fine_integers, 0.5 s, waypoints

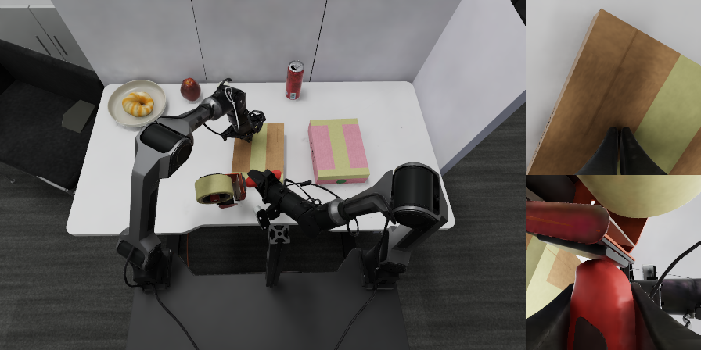R 199 31 159, 67 67 -33, 24 22 94, 33. L 391 54 73, 8 -18 -98, 41 -89 19, 0. Camera -187 14 934, 46 -1 -89, 0 -100 1
19861,3052,15929,8813,20744,14862,3323,39123,5426,7270,28837,6241,627,0

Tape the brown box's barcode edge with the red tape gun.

25388,2773,17590,11837,19745,15359,0,38752,5498,6275,29032,6296,331,0
